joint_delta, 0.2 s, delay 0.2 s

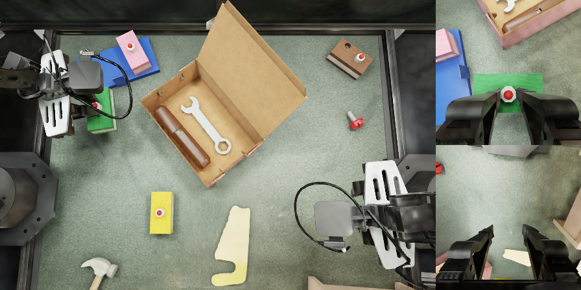R joints 6 -24 38 -2 77 3, -18 -247 166, 1 1 -100, -99 -10 -1, 43. L joints 50 -21 47 -17 49 52, 184 260 116, 5 -36 -93, -99 -16 1, 18. Camera -1 2 712, 18 1 -98, 1 -100 0

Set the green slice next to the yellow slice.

R500500500500500500499 L368444534541497389482
